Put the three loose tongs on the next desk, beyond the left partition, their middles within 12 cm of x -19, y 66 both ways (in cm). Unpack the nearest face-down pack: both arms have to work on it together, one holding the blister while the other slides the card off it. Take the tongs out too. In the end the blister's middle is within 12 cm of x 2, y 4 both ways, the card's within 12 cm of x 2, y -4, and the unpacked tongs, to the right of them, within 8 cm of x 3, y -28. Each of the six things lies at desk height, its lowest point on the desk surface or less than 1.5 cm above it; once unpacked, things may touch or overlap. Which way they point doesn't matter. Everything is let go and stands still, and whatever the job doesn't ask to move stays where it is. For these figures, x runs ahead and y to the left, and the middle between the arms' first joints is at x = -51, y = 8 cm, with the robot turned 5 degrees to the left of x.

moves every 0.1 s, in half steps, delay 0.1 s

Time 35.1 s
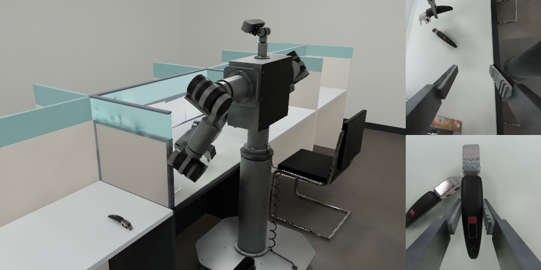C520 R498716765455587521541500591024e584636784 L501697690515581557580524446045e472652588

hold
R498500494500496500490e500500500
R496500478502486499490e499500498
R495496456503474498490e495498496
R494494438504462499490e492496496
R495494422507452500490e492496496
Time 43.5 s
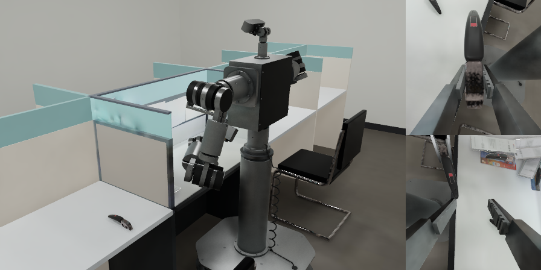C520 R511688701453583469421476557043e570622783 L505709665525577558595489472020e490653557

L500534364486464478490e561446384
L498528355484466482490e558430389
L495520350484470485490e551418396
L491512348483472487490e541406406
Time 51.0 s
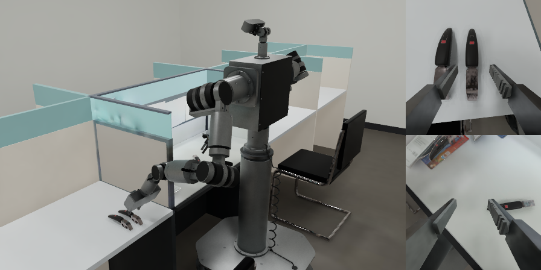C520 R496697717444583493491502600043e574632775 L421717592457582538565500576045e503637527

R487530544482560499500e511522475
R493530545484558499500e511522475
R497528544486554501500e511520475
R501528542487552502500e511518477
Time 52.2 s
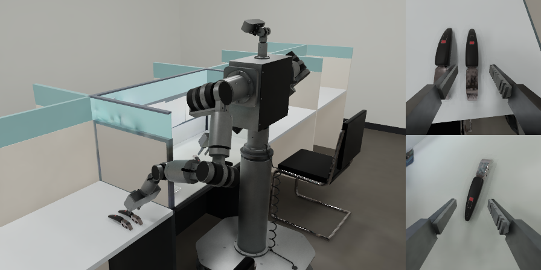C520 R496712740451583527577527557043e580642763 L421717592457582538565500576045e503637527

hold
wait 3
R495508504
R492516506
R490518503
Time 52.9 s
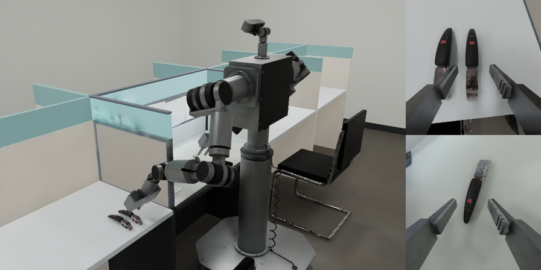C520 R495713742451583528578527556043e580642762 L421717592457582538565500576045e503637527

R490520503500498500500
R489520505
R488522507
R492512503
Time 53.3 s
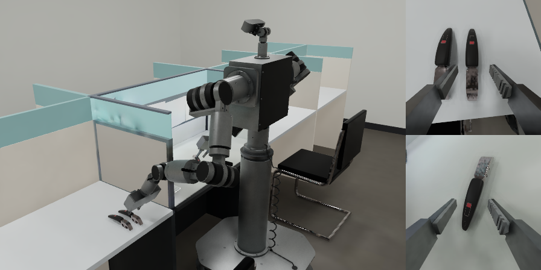C520 R493717743451583527578527557043e579642761 L421717592457582538565500576045e503637527

R493512500e488490501
R489520505e486490495
R492512506
R494510502
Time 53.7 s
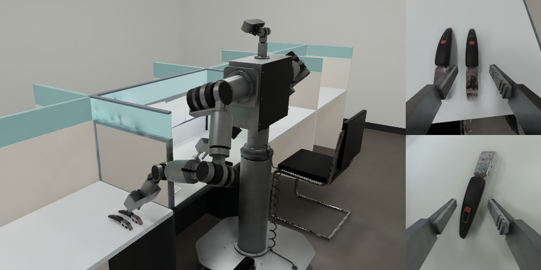C520 R491721744451583527578527557043e577640760 L421717592457582538565500576045e503637527

R492512503
R492510503
R494508502
R497506500500500500495
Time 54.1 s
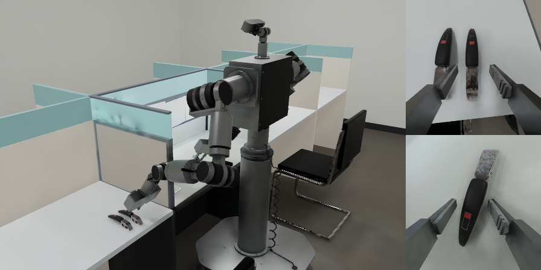C520 R489723745451583527578527557043e577640758 L421717592457582538565500576045e503637527

R500504500500500500495
R500504500500500500490e493492508
R498504501500500500491e490490507
R500500503500500500483
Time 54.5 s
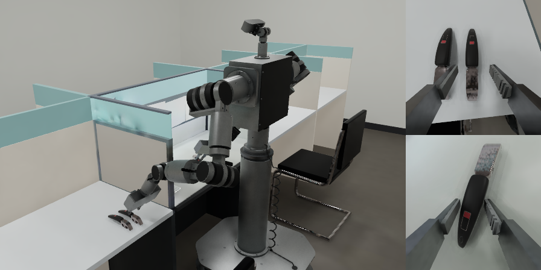C520 R489724744451583527578527557032e576639758 L421717592457582538565500576045e503637527

R500500500500500500483
R500500500500500500483
R500500500500500500483
R500500500500500500492
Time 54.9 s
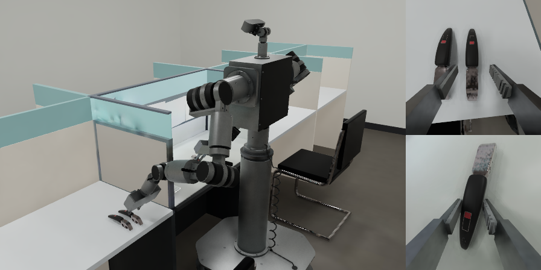C520 R489724744451583527578527557027e575639758 L421717592457582538565500576045e503637527

R500500500500500500492
R500490497500500500492
R501480494
R501476492
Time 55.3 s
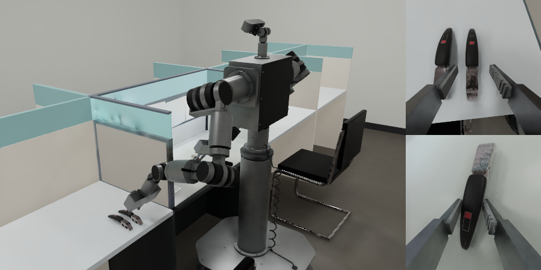C520 R489723743451583527577528557027e575639758 L421717592457582538565500576045e503637527

R503476490
R503476490
R503474490
R503474490
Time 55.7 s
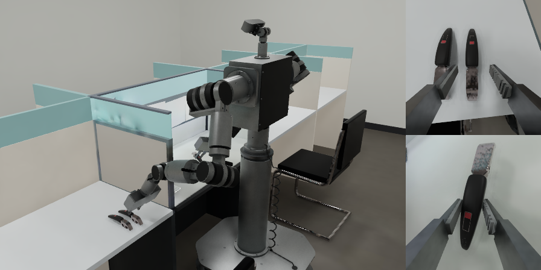C520 R490717741451583527578528557027e575638760 L421717592457582538565500576045e503637527

R501482494
R500492497
Re495492506
Re495494506
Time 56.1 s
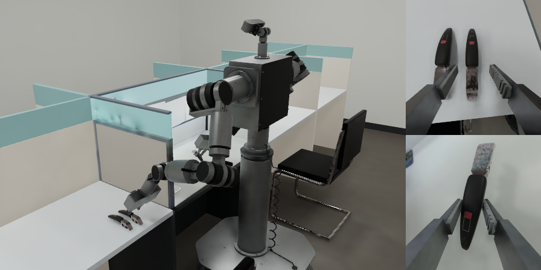C520 R490714740451583527578528557027e574637761 L421717592457582538565500576045e503637527

hold
hold
hold
L524502510499510498500e499490491
L590506538495538496500e500470476
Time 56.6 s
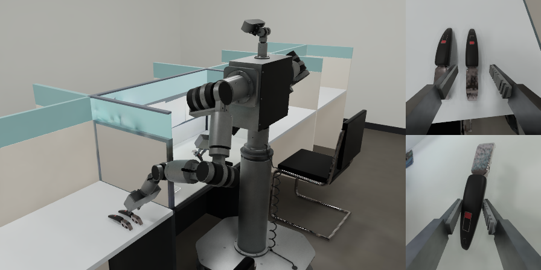C520 R490714740451583527578527557027e573636761 L422717592457582538566500575045e503636526

L675510560493566490500e501448460
L742506561496580481500e496434454
L771494545500578476500e492430459
L745478524504562475500e492440469
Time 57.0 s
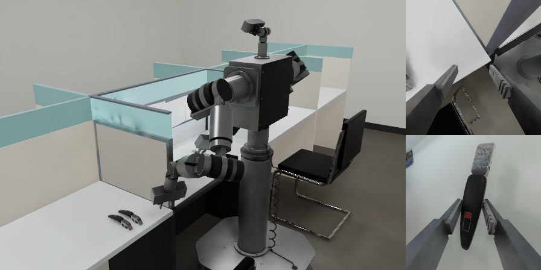C520 R490714740451583527578527557027e573636761 L463718605488586550594494533045e502626518

L660478505504538482500e493460480
L559490499502514493500e497484492
L509498499
hold
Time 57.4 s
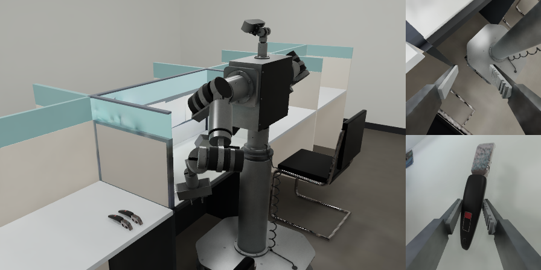C520 R490714740451583527578527557027e573636761 L491714606509585552598484509045e501619515

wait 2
L502502506e500506503
L506504525503504500500e498520511
L511508549506510501500e496540522
L516510573508514504500e494558536
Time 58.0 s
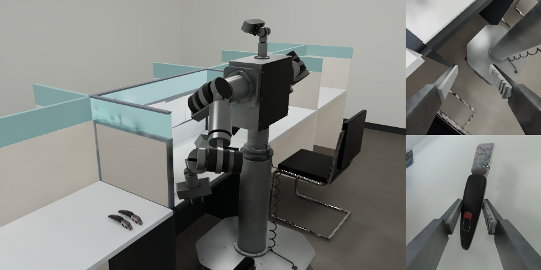C520 R490714740451583527578527557027e573636761 L492715610510584553599484506045e500621517

L519508595509520506500e488570551
L519502615511526509500e479580567
L517494629514528512500e470580581
L518486637515534517500e461578595
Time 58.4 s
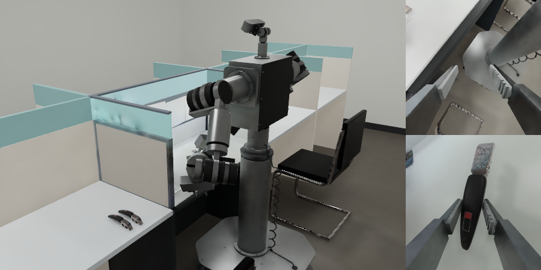C520 R490714740451583527578527557027e573636761 L497716631515581557599489489045e497636529

L516478641514540522500e451572610
L514470641512540526500e445560622
L511462633511540532500e440544625
L505458622510542535500e437526625
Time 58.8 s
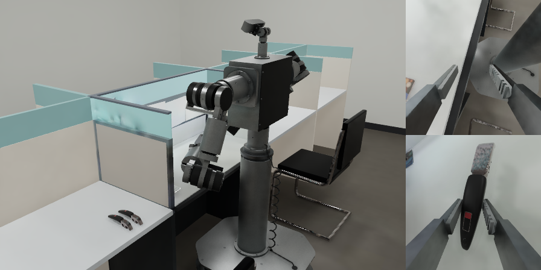C520 R490714740451583527578527557027e573636761 L501711661519579559591508460045e486650553

L500458609509540536500e441510620
L494458594507536537500e447498610
L492460577506532535500e453488596
L492466560505524531500e463484579
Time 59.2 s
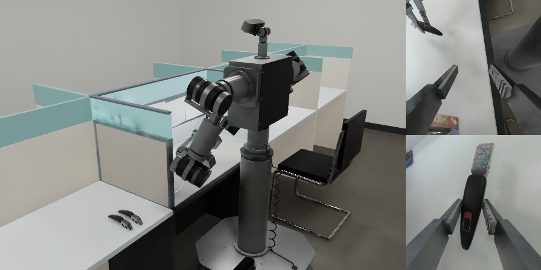C520 R490714740451583527578527557027e573636761 L501703683515580558570533436045e475653577

L492474543505516524500e474486556
L493486525502510513500e486490532
L497494510501504504500e495496514
hold
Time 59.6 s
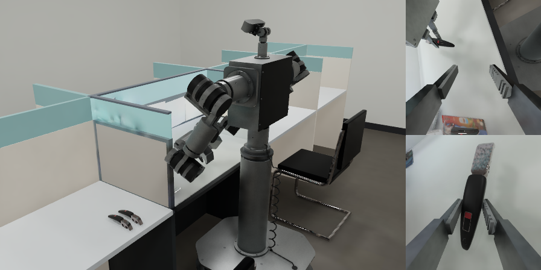C520 R490714740451583527578527557027e573636762 L500699690509580559557544431045e469650588

hold
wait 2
R500500500500498500490e500500503
R499502496500492497490e501500504
R500502490502486496490e501500504
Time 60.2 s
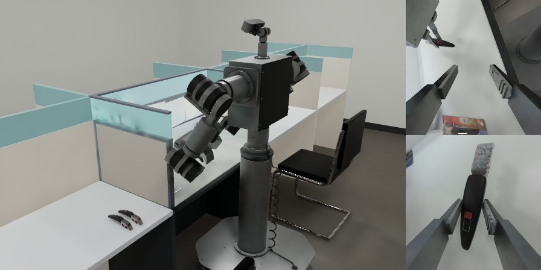C520 R490714740451583527577527558027e573636762 L500699691509580559557544430045e469650588

R501500484505480496490e500498507
R501500482506474495490e500498510
R502502479506468495490e502498513
R502502476508464494490e502498516
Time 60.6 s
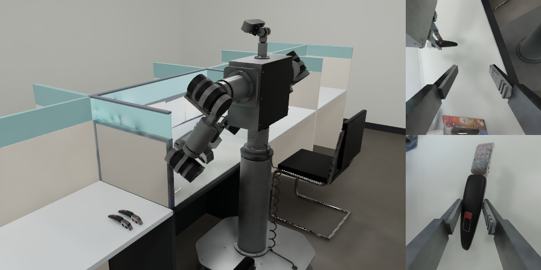C520 R491715737450584521566522572027e574636763 L500699691509580559557544430045e469650588

R504500472510460493490e501496514
R506498468508456494490e502496516
R508498467509452496490e504498519
R510498466512450496490e503496518
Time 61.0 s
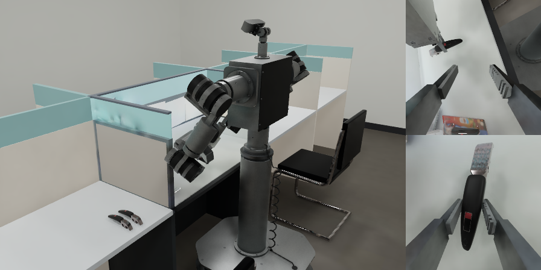C520 R492715730449585511540513591027e574635766 L500699691509580559557544430045e469650588

R513498463512448496490e502496516
R516496464512448499490e503494520
R517496463510448500490e503494520
R517496463511446502490e503496518
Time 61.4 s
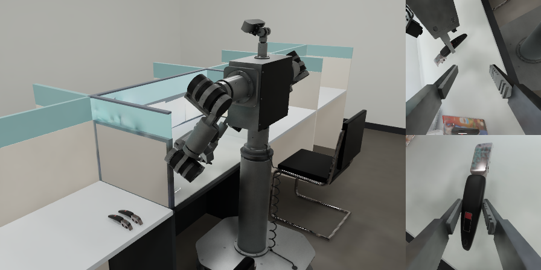C520 R495714722449586498500503600027e574634770 L500699691509580559557544430045e469650588

R520494463512448503490e503496518
R521492465511450505490e503494518
R522492466509452506490e503494518
R522492469509454506490e503494518
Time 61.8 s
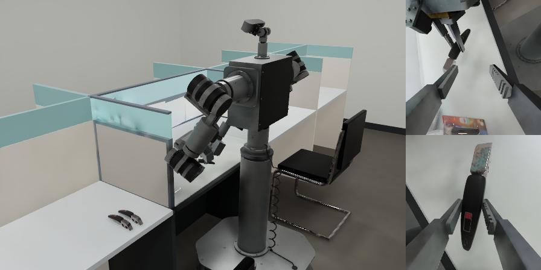C520 R499713713450585485460493592026e575633774 L500699691509580559556544430045e469650588

R522492472509456506490e503494515
R521490475508460507490e503496515
R520492476505464506490e503496515
R519492479505468506490e503496510
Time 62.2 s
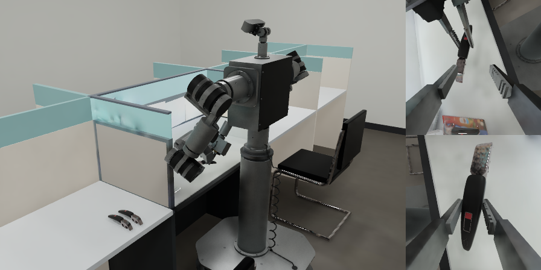C520 R504711707453584474433485573026e576632777 L500699691509580559556544430045e469650588

R517492483505474506490e501496509
R512494486504480505490e500496507
R509496491502486503490e501498504
R505498494501492502490e502500503
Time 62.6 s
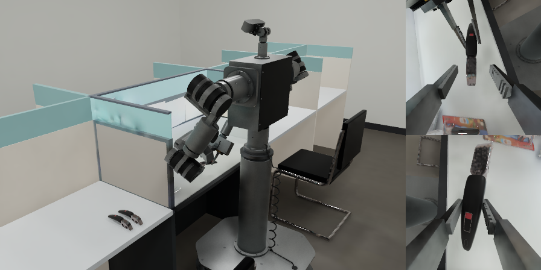C520 R507710704455584469422480559026e576632779 L500699691509580559556544430045e469650588

Re501500502
hold
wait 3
R501490494
R499482488
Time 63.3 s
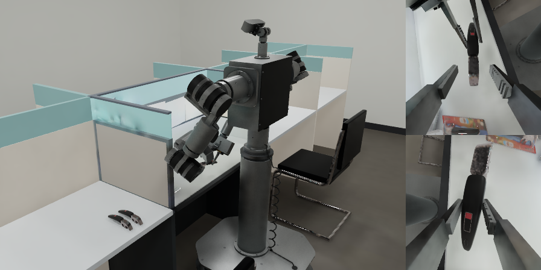C520 R508709703455584468420479557026e575631779 L500699691509580559556544430045e469650588

R499488491e477472502
R499488491e472468503
R499486491
R499486491
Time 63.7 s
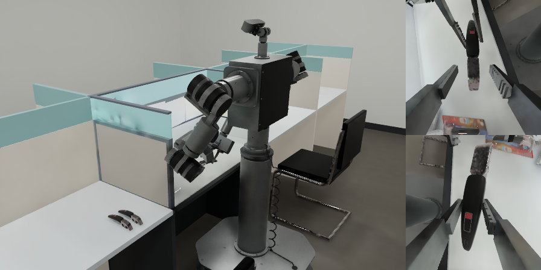C520 R507706701455583468420479557026e572627779 L500699691509580559556544430045e469650588

R500490493
R501492494
R500490493e489486498
R498490494e489484498
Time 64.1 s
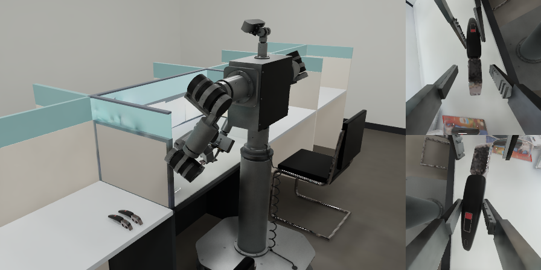C520 R507704699455583468420479557026e571626778 L500699691509580559556544430045e469650588

R498492494
R501494494 Le510506497
R500496497 Le512506499
R500496497
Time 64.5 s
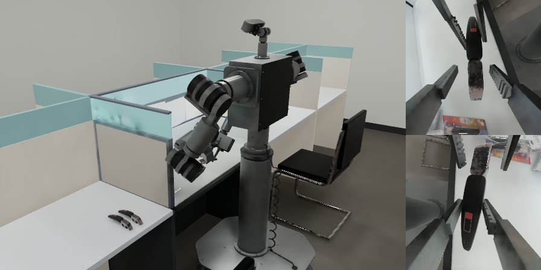C520 R507702698455583468420479556026e569624778 L500699691509580559556544430045e470651588

R499494496
R499494496
R499494496
R499496496
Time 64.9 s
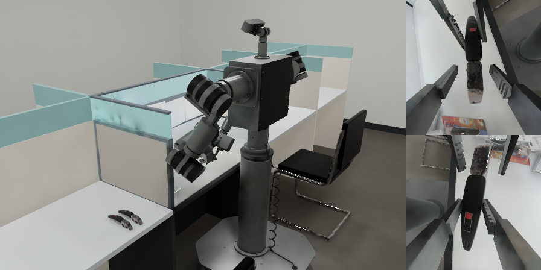C520 R507701697455583468420479556026e569624777 L500699691509580559556544430045e470651588

R500496497
R500496497
R499496498
R499496498
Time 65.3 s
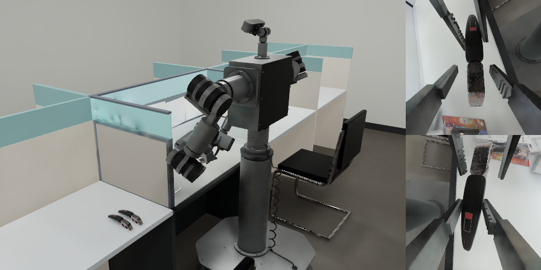C520 R507700697455583468420479556026e568623777 L500699691509580559556544430045e470651588

R500496497
hold
R500496500 L500500500500500500492e512506499
R502496499 L500500500500500500492e512506499
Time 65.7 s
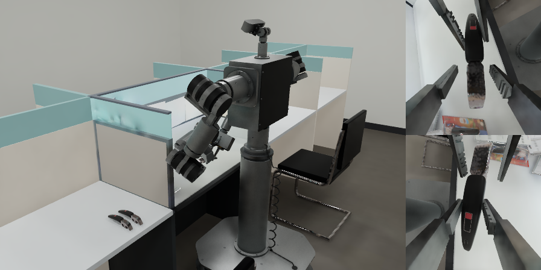C520 R507700696455583468420479556026e568623777 L500699691509580559556544430042e471651588

R502496499 L500500500500500500483
R502496499 L497500500500500500483
R502496499 L500500500500500500483
L500500500500500500485
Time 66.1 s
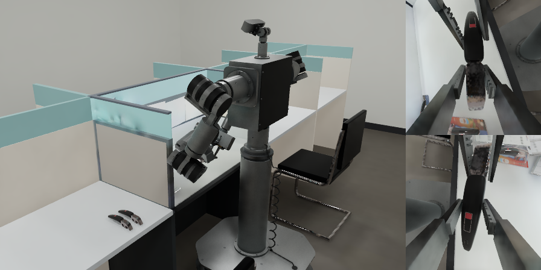C520 R507699696455583468420479557026e568623777 L500699691509581559556544430022e472652587

Re506508501 L500500500500500500486
Re506508501 L500500500500500500492
L499502498498500501492
L500500500498500501492
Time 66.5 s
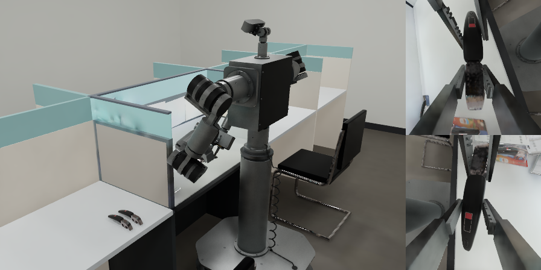C520 R507699696455584468421479557026e568623777 L500699691509580559556544430021e472652587

R500500500500500500518
R500500500500498500518
R500500500500500500505
hold
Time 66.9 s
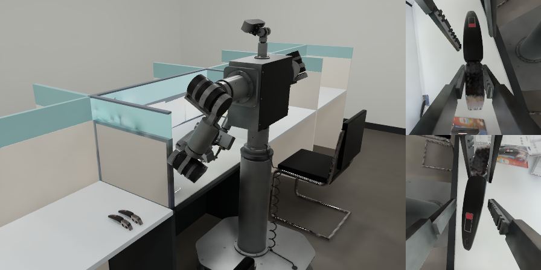C520 R507699696455583468420479556043e568623777 L500699691509581558556544430021e472652588

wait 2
R505490504
R510480507
R509484509
R509484509
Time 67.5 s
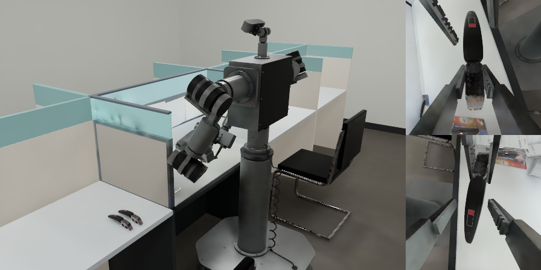C520 R509696696455583467420479556043e568622779 L500699690509581558556544430021e472652588

R510478510
R509482509
R510484507e511506512
R511480509e511508512
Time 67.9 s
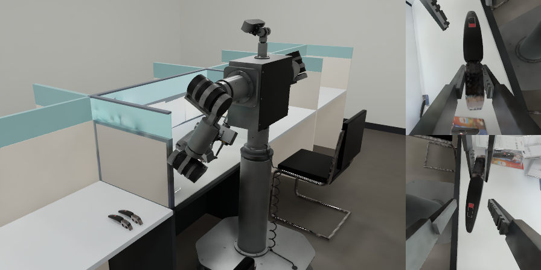C520 R511692698455583467420479556043e569621781 L500699690509581558556544430021e472652588

R510484507
R505492504
R500498500
hold
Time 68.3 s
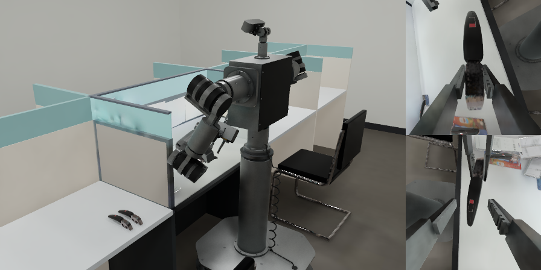C520 R513689699455583467420479556043e570622783 L500699690509581558556544430020e472652588

hold
L502502496500498497490e504502492
L505510486499494491490e509506479
L509518471498490484490e519510461
L513524456498484477490e528512443
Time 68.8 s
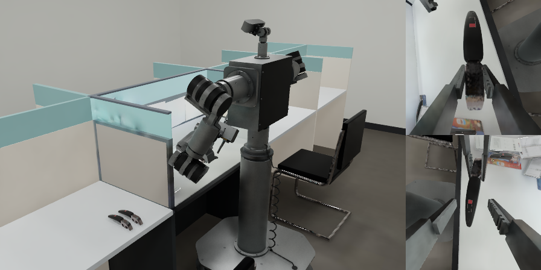C520 R513689699456583467420479556043e570622783 L501700689511580558560541432020e474653585

L516530441495478469490e537512429
L517536428492472466490e548508416
L515538415491468464490e555502406
L514540401490466463490e559490395
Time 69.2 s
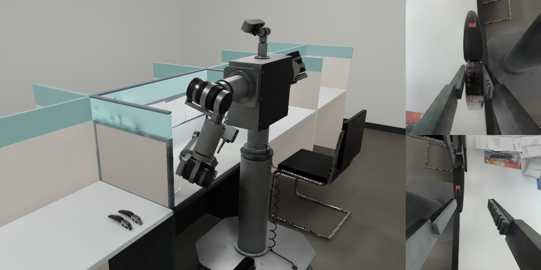C520 R513689699456583467420479556043e570622783 L504706676519579558580522444020e483654568

L509538387487462462490e562478388
L507536374485460466490e564462384
L504532366485458469490e562446385
L500526357484458472490e558432389
